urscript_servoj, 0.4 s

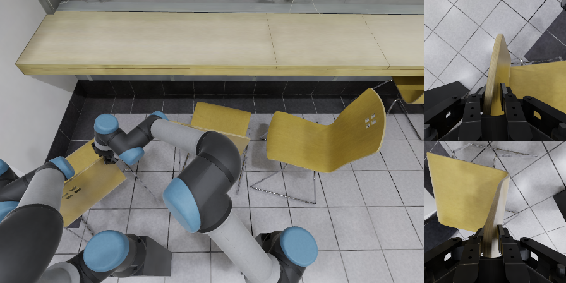R joints -131 -45 74 -135 -75 87, 376 440 80, -2 38 -93, -58 -76 -30, 13. L joints -142 -96 136 -127 -78 -92, 155 658 95, -17 14 -98, 77 64 -4, 16. Camera -81 -11 988, 51 -3 -86, -2 -100 2
servoj([-2.2792, -0.7889, 1.2880, -2.3586, -1.3101, 1.5152]) # right
rq_move(216) # right
servoj([-2.4772, -1.6838, 2.3776, -2.2184, -1.3563, -1.6010]) # left
rq_move(208) # left

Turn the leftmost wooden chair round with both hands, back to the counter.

servoj([-2.2881, -0.7674, 1.2213, -2.2896, -1.2701, 1.3766]) # right
rq_move(246) # right
servoj([-2.4839, -1.7777, 2.4347, -2.1644, -1.3603, -1.7389]) # left
rq_move(243) # left
